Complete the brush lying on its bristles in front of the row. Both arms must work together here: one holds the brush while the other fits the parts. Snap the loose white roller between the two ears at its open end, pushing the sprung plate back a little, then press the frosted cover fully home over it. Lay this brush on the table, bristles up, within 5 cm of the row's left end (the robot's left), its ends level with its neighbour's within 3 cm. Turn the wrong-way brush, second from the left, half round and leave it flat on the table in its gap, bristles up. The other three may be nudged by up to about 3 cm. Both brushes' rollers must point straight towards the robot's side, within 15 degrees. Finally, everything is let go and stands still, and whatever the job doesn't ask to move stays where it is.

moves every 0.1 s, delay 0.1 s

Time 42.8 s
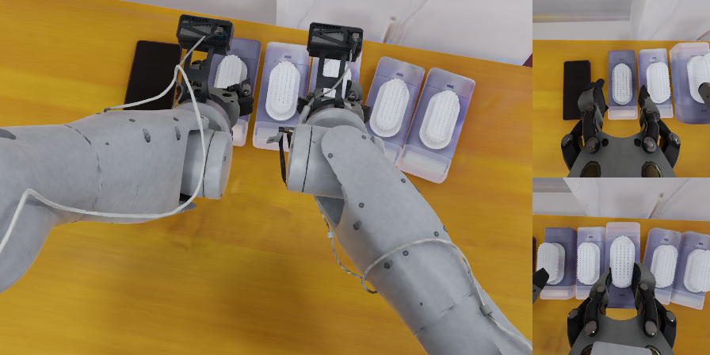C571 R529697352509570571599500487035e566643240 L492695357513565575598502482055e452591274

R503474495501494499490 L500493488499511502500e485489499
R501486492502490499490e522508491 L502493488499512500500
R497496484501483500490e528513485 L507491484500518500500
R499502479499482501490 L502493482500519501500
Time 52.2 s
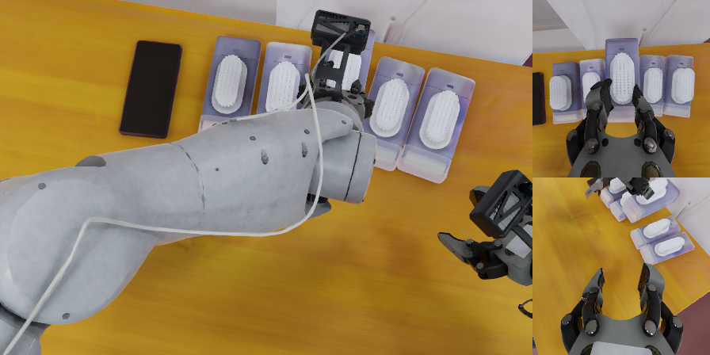C571 R564681299440559554567501574061e632629194 L533690352516567572597502477033e467603272

hold
L500510501499500501490
L499519503
L498523501
L498521500
L500513500
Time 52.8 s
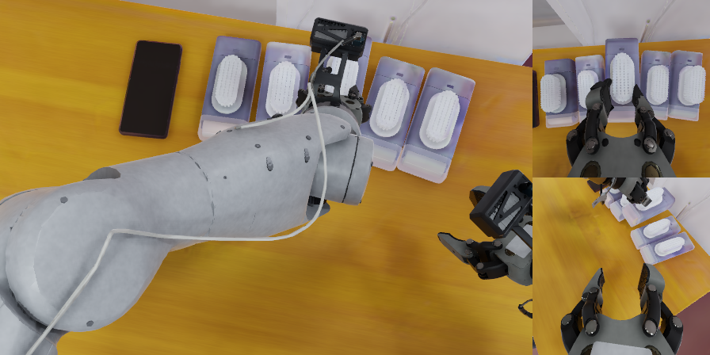C571 R564681299440559554567501574061e632629194 L533698353515568572597502477033e469608271

L500510501
L500509501
L499510499
L499508499
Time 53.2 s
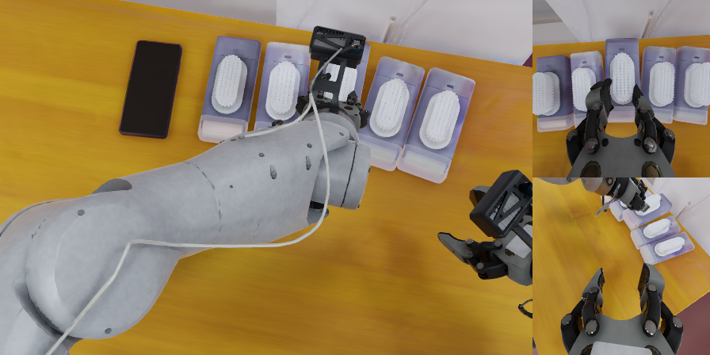C571 R564681299440559554567501574061e632629194 L533702353515568572597502477033e470612270

L499506500
L500506501
L500506501
L499507500
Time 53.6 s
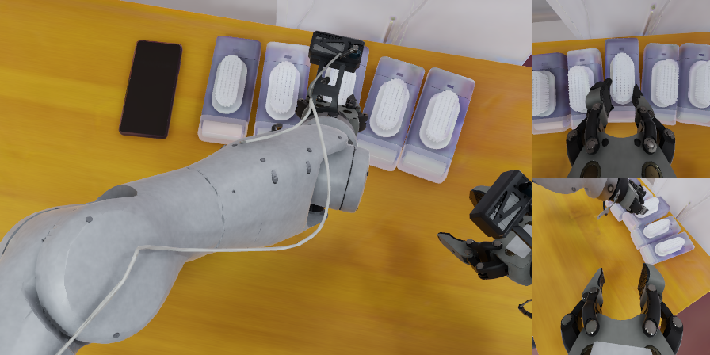C571 R564681299440559554567501574061e632629194 L533704353515568572597502477033e471613269

L499506500
L500503500
hold
hold
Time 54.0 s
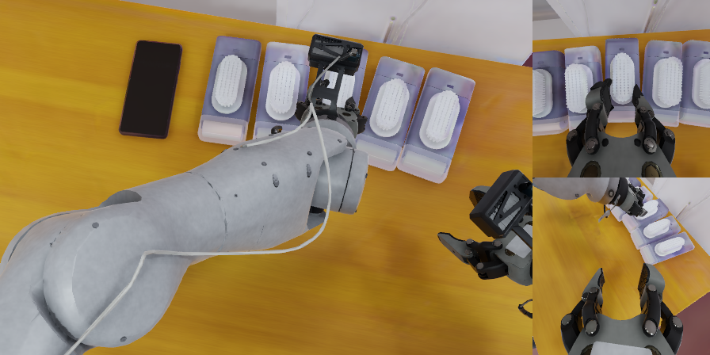C571 R564681299440559554567501574061e632629194 L533705353515568572597502477033e471615269

hold
L499500500499501500523
L500500500499500500523
L499499501500500501520
L500500499500500500505
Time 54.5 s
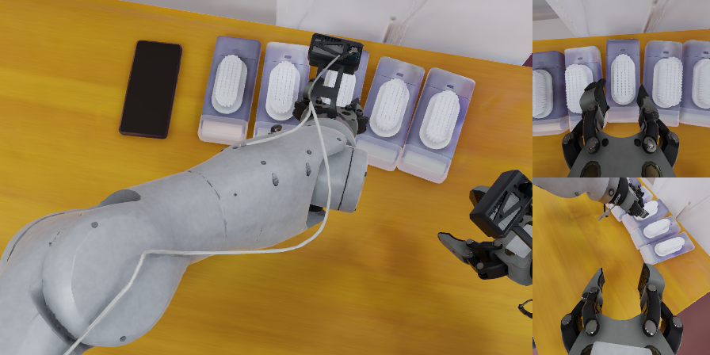C571 R564681299440559554567501574061e632629194 L533705353515568571597502477054e471615269

hold
hold
hold
L498480496
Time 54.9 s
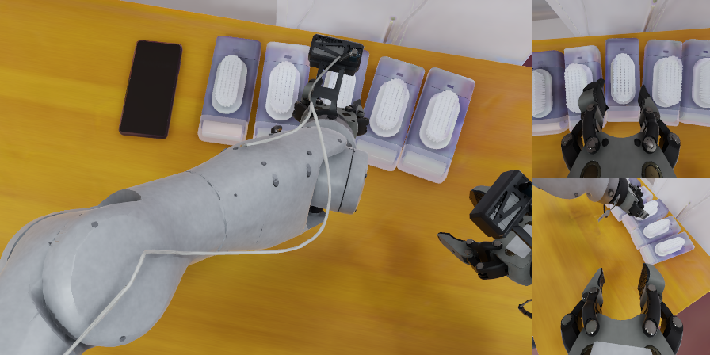C571 R564681299440559554567501574061e632629194 L533705353516568571597502477055e469612270

L496459492502500500500
L492454480506501498500
L488463466508501497500
L485472456507501497500
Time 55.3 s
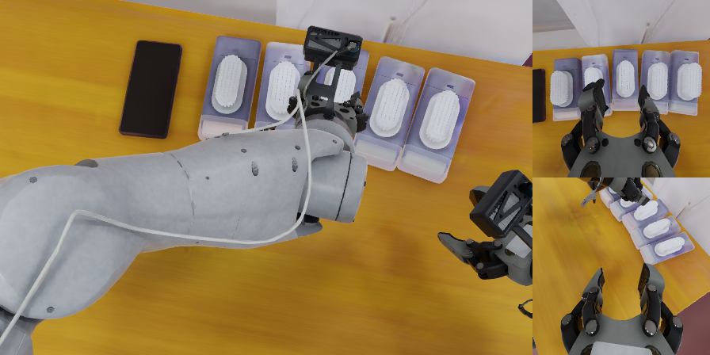C571 R564681299440559554567501574061e632629194 L530691347515563576597503478055e462603273

L486472456508501497500
L492485473504501498500
L499497489
hold
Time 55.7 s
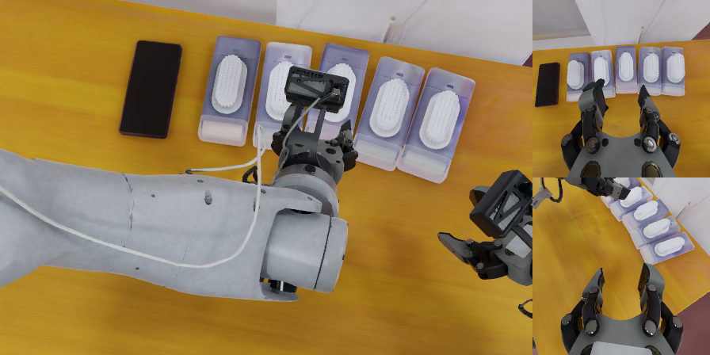C571 R564681299440559554567501574061e632629194 L525683334518557581597502477055e451599275

hold
hold
hold
hold
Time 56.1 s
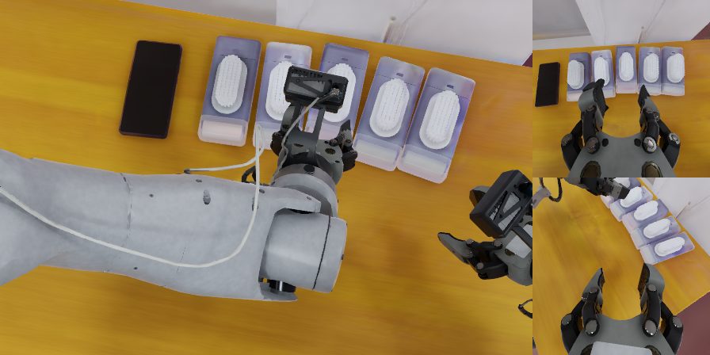C571 R564681299440559554567501574061e632629194 L525683334518557581597502477055e451599275

hold
hold
hold
hold
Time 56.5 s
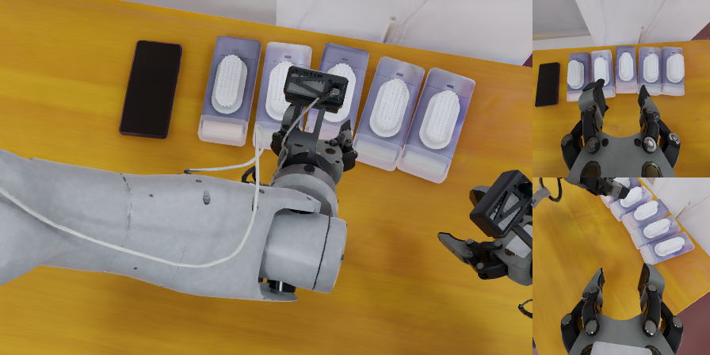C571 R564681299440559554567501574061e632629194 L525683334518556581597502477055e450599275

hold
hold
hold
hold
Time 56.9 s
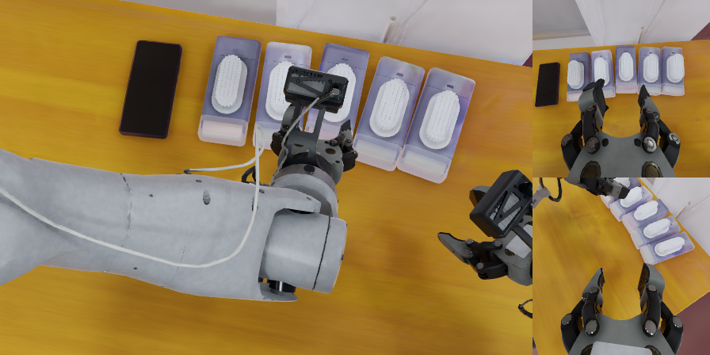C571 R564681299440559554567501574061e632629194 L525683334518556581597502477055e450599275

done
